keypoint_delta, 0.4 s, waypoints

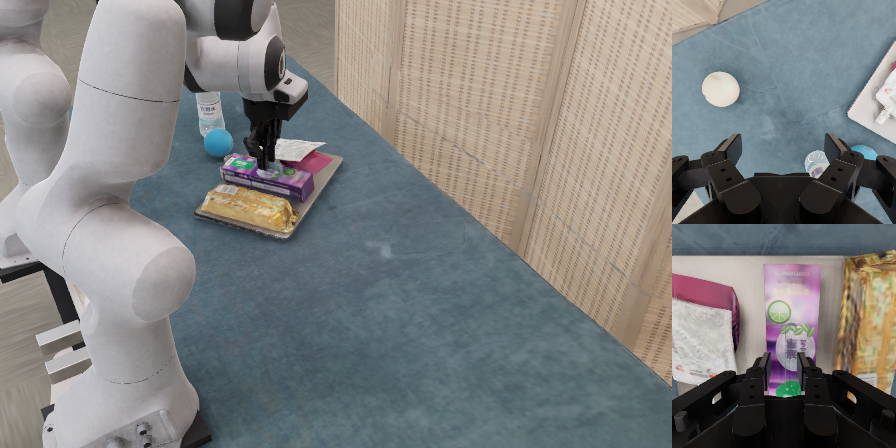R -144 806 1178, 0 100 0, -37 0 -93, 26. L -172 699 1493, 0 100 -1, 12 -1 -99, 80. Camera 890, 0 64 77, 100 0 0

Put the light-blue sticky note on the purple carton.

R497448491515500535485500462 L500500500500500495500500504
